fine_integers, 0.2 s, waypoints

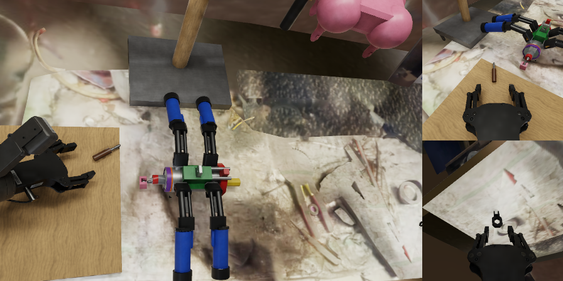R 261 -607 76, 22 -10 -97, 54 84 4, 41. L 427 236 58, 46 -73 -50, -85 -53 0, 62. Camera 154 193 707, 43 -30 -85, -11 -95 28
26096,-60682,7623,8227,27813,-454,4141,42656,23640,5843,20694,-11501,11968,6154

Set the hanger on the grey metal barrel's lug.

26192,-60847,6787,8260,27827,-454,4233,42652,23644,5851,20688,-11502,11968,6210
